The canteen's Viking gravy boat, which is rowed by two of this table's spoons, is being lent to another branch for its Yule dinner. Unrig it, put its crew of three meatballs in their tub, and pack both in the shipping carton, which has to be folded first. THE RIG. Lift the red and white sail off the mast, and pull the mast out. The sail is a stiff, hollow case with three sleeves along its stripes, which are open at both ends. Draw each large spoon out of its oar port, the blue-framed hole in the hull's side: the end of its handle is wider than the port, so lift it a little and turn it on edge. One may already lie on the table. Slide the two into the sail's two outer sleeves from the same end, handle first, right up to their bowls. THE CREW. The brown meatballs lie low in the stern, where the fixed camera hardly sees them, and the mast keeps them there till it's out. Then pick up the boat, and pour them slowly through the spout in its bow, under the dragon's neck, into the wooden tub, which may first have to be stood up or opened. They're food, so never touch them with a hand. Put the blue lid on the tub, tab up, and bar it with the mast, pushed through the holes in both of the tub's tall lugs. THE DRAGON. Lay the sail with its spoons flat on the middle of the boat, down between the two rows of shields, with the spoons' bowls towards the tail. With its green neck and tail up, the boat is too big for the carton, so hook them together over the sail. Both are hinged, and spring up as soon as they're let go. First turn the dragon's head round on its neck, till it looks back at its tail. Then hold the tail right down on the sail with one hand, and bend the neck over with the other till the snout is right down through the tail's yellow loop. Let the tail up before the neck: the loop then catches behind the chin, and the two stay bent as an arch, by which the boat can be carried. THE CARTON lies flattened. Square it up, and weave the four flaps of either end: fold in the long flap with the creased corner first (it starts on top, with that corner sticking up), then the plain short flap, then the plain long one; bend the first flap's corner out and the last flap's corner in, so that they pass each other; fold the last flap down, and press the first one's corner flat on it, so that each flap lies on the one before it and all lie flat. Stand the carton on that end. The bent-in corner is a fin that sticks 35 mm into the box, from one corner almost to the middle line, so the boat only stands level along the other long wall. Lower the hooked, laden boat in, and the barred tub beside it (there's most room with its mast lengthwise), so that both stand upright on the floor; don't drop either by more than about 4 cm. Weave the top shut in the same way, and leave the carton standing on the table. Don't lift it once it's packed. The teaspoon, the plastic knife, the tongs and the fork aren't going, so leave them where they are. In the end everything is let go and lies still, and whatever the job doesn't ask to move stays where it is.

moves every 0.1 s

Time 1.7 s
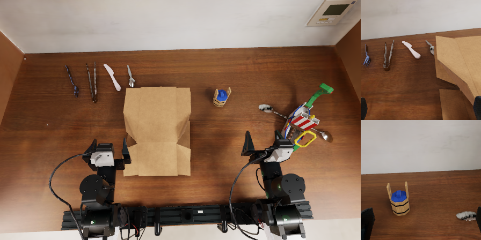C570 R565654297495510599600501505094 L437664294492519598599511506094

L500489499493499497460
L500479498486498493460
L500468501483497490460
L501465504485497489475
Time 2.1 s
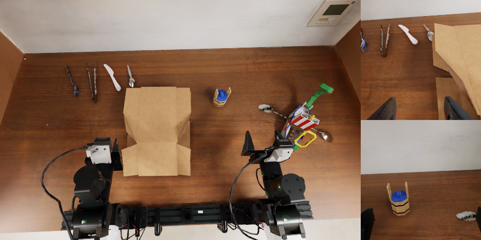C570 R565654297495510599600501505094 L437661293493539592600506505037

L503477505484496489487
L504485506484496488500
L504489508484496488500
L504491509484495488500
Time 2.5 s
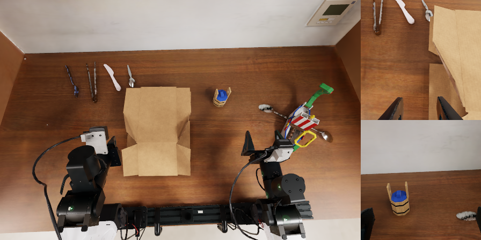C570 R565654297495510599600501505094 L438659294495561579600496509030

L505493510483496488500
L506493510483496488500
L508493511484496488500
L508493511484497488500
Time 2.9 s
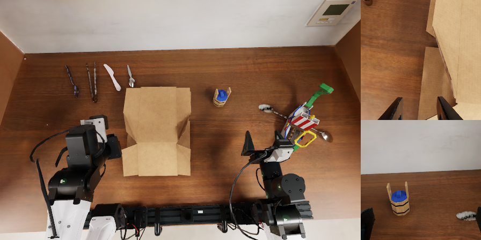C570 R565654297495510599600501505094 L440660295500579561598489515030

L508494511484496487500
L508494511484497487500
L507495511483496487500
L507493512484496487500
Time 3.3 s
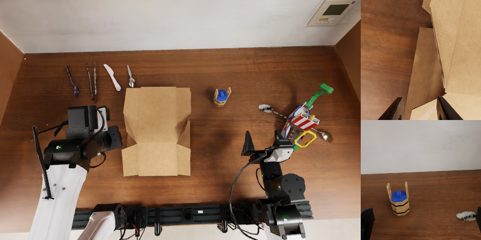C570 R565654297495510599600501505094 L442662296509592539596482521030

L507495513484496488500
L507496512484495488500
L504495511490496491500
L504496511490496491500
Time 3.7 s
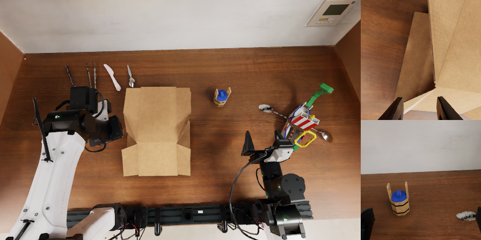C570 R565654297495510599600501505094 L444662298517596521593478528030

L505496510487496490500
L503497509490497492500
L503498511489496491500
L504497509487496490500
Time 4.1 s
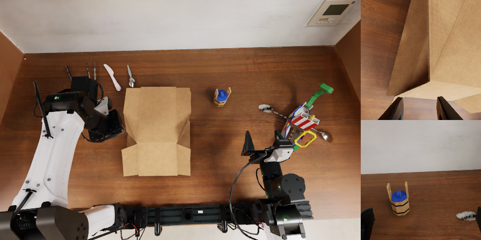C570 R565654297495510599600501505094 L446662299524597505591476534030

L503498511491497492500
L502498509496498495500
L501496506500498497500
L500496505
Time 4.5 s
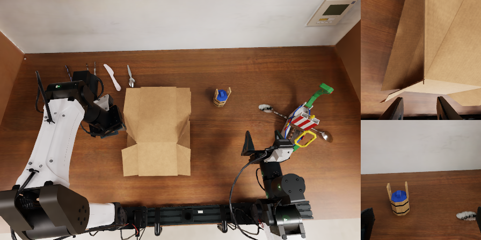C570 R565654297495510599600501505094 L447662300528596499589474537030

L499497504
L499498504
L499498504
L499498504
L498498504
L498498504
L499498504
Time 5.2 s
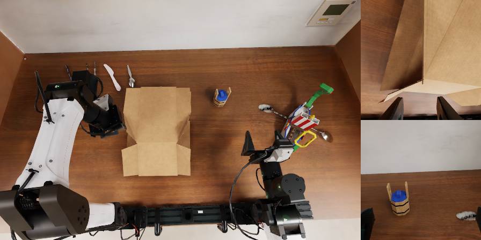C570 R565654297495510599600501505094 L447662301529596500589473538030

L499498504
L499498503
L499499503
L499499503
L499499503
L499499503
L499499503
L499499503
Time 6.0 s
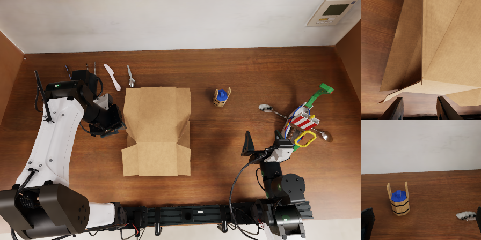C570 R565654297495510599600501505094 L447662301529596500589473538030

L499499502
hold
hold
hold
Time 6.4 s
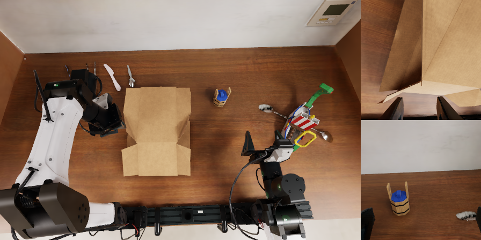C570 R565654297495510599600501505094 L446662302530596500588473538030

hold
L503508500
L506516500
L509522498499500501500
L510524494
L509521494497501501500
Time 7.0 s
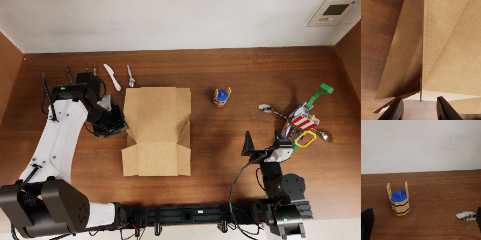C570 R565654297495510599600501505094 L448667303530596501588472539030

L506515494
L506514495
L506514495
L506516495
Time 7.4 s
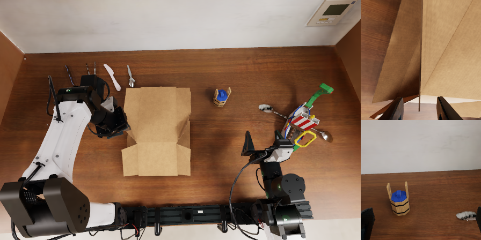C570 R565654297495510599600501505094 L449669303530596501588472540030

L505516495
L505516494498501502500
L505515494498501502500
L504511494498501502500
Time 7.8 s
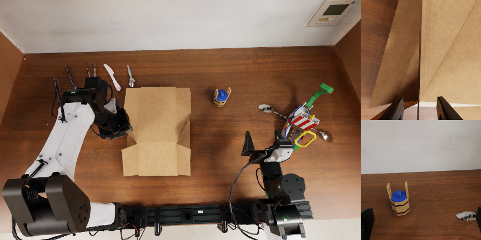C570 R565654297495510599600501505094 L450672303530596501587473540030

L503509494498501502500
L502508495498501502500
L502508495498502502500
L501507495498502502500
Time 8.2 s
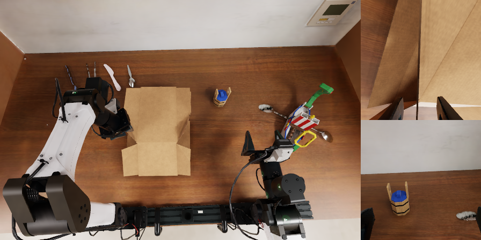C570 R565654297495510599600501505094 L450672302529596500587473540030

L501507495
L501507495
L501507495
L501507495
L501507495
L501507495
L501506496
L500504497
L500502499
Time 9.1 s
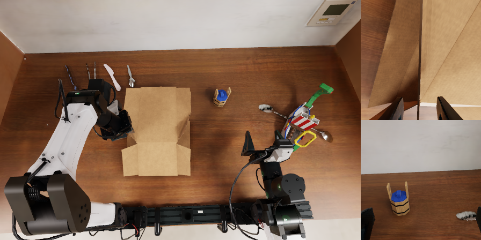C570 R565654297495510599600501505094 L451673301529596499588474540030

hold
hold
hold
L500501500500500500469
L500501499500500500469
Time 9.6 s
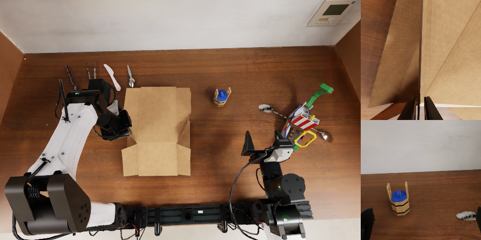C570 R565654297495510599600501505094 L451674301529596499588474540006

L500501499500500500491
hold
hold
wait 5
L499499506499508503498
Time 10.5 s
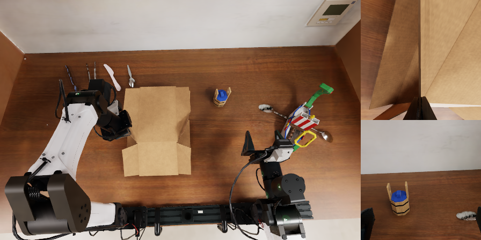C570 R565654297495510599600501505094 L451674302528596499588474539002

L498499513498515505498
L497499522499522507498
L497498525500526507498
L498496526502528508498
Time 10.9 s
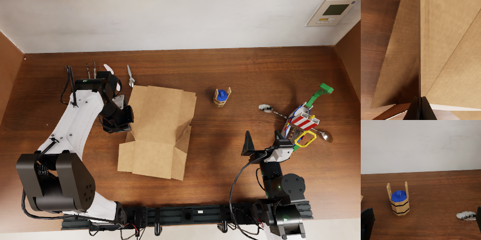C570 R565654297495510599600501505094 L450675307521597490596482523002

L499495526502528508498
L501495525503529508498
L501495525503528508498
L502495524503528509498
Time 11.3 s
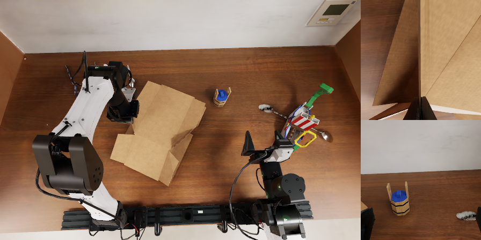C570 R565654297495510599600501505094 L452675314511598486599489496002

L503496524504528509498
L505496523504528509498
L505496522504529509498
L507496521504528508498
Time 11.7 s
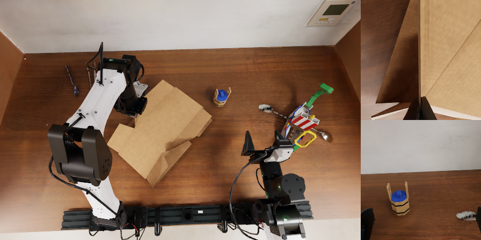C570 R565654297495510599600501505094 L455675320499599488595497470002

L507496520504528508498
L509496519504528507498
L510495518503529506498
L512495518502529504498
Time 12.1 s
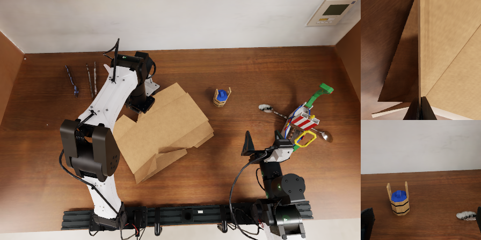C570 R565654297495510599600501505094 L459675325490599492584504445002

L512496517502530502498
L514496515501530501498
L515496514501530501498
L518496513501530501498
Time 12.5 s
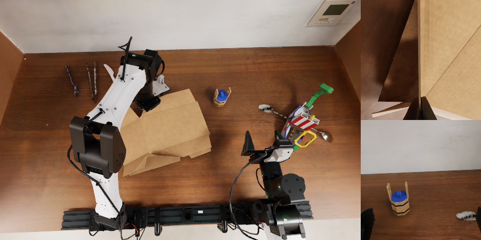C570 R565654297495510599600501505094 L465675328488599496565504424002

L518496511501530501498
L519496510501530500498
L520496510502530500498
L520496508502530500498
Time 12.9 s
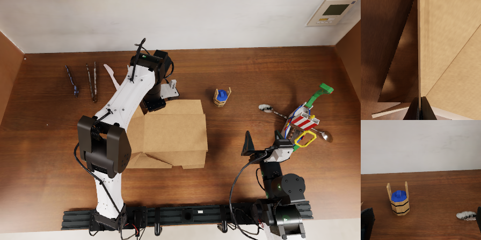C570 R565654297495510599600501505094 L471675329487599498541503409002

L521496507502530500498
L522496505501529500498
L522496503501529500498
L522496502502529500498
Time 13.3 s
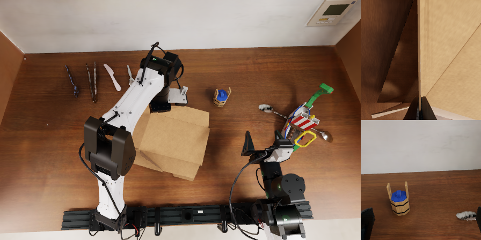C570 R565654297495510599600501505094 L479675328488599502514503401002

L522496501502530500498
L521496496501530500498
L520496492500530500498
L520494490500530500498
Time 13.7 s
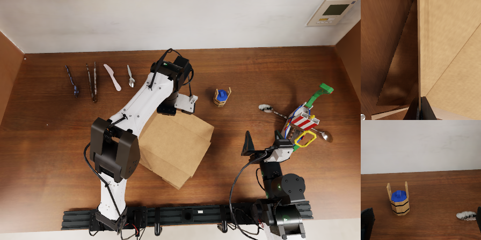C570 R565654297495510599600501505094 L486677326489599504485502401002

L520491488500530500498
L521488487500529499498
L520486487500529499498
L519486486500529499498
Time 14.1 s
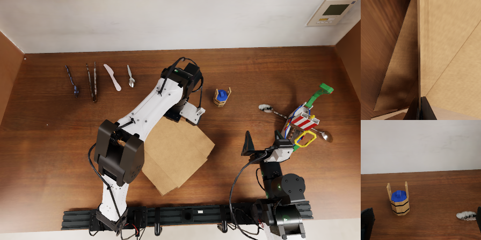C570 R565654297495510599600501505094 L492678321488599504458498409002

L519485484500529498498
L518485483500529498498
L518485482501529498498
L517485482501528499498
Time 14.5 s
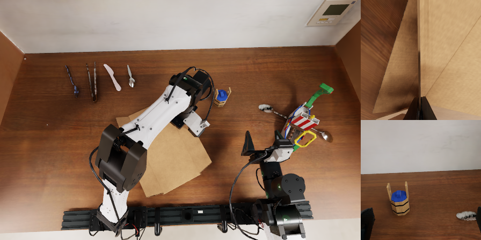C570 R565654297495510599600501505094 L498678314488599504435495424002

L514486484501525499498
L511486487501521498498
L506487493501514498498
L506486495502512498498
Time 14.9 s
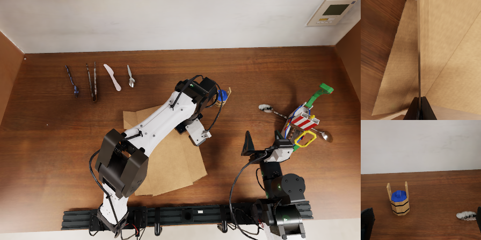C570 R565654297495510599600501505094 L501677310488599504422493438002

L506487495502511498498
L507487493502511498498
L507486493502511497498
L507486494502510497498
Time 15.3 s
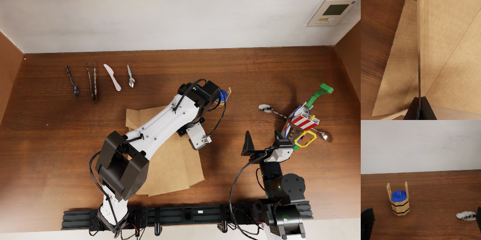C570 R565654297495510599600501505094 L502677307487599504416492446002

L506487494502510497498
L505487497502508497498
L504487499502506497498
L503487501502504497498
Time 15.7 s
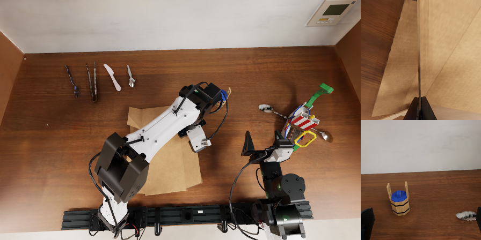C570 R565654297495510599600501505094 L503677305488599504413491451002

L503487501503503497498
L503487501503502497498
L503487501502502497498
L503487501502502497498
L503487501503502496498
L504487502503502496498
L503487501502502497498
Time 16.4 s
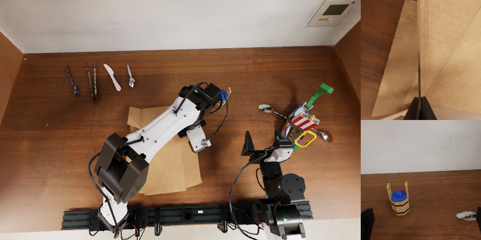C570 R565654297495510599600501505094 L503677305488599504413491451002

L503487501502501497498
L504487502503501496498
L504487503503501496498
L503487502503501497498
L503487501503501497528
L503487502503501497528
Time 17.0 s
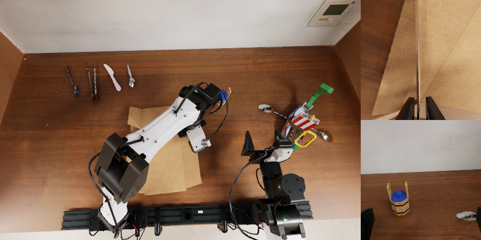C570 R565654297495510599600501505094 L503677305488599504413491452020

L503487501502501497517
L503487501502501497500
L504487502503501496500
L504487503503501496500
L503487502503501497500
L503487501502501497500
L503487502503501497500
L504487502503501496500
L503487502503501496500
L503487501502501497500
L503487501502501497500
L503487502503501497500
L504487503503501496500
L503487502503501496500
L503487502502501497500
L503487501502501497500
L503488502503501497500
L504488503503501496500
L503488502503501497500
L503488501502501497500
R500500500500500500460 L504473500502501497500
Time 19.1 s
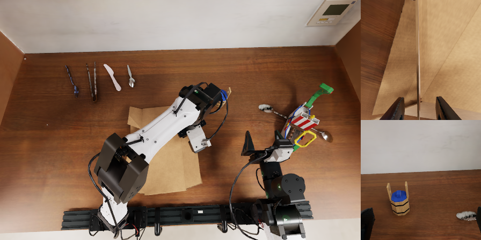C570 R565654297495510599600501505084 L503677305487599504413491452029

R500500500500500500460 L506458499502501497500
R500500500500500500460 L504450501503495494500
R500500500500500500476 L500453502503488492500
R500500500500500500488 L492466500502480492500
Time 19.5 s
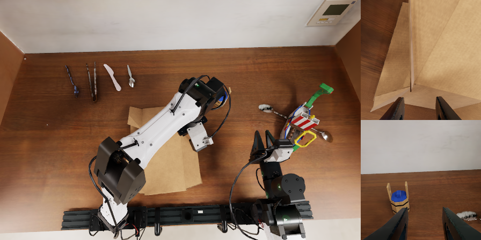C570 R565654297495510599600501505032 L502667304487599503415490448029

L489473500502475491500
L485478501501472491500
L482482498499471491500
L481486496498471491500
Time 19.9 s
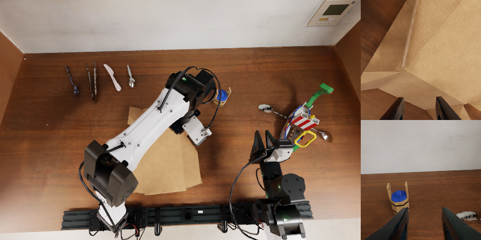C570 R565654297495510599600501505032 L497663305492600501431495428029

L481488495497471491500
R491507502494497504500 L482488495497471491500
R482514504488493509500 L483488495497471491500
R475518506483490513500 L484488495498471491500
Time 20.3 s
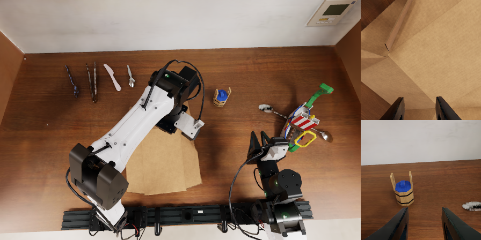C570 R562660298491521597600505508032 L489662304496600495453494412029

R472511506484490515500 L484487496498471491500
R469506507485489517500 L484487496498471491500
R467505507485489518500 L484488496498471491500
R467505507485489519500 L485489496498471491500
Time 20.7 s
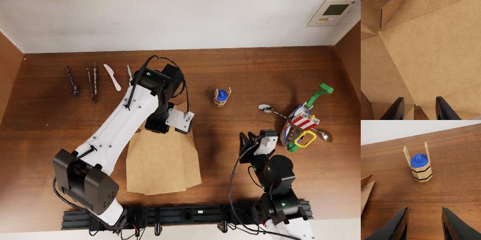C570 R554668300478540589597521514032 L482662303502600491480492402029

R465505507485488519500 L485490497499471491500
R465505508485488519500 L485491498499471491500
R463505507484487519500 L485491497498471492500
R463505507484487519500 L485492497498471492500
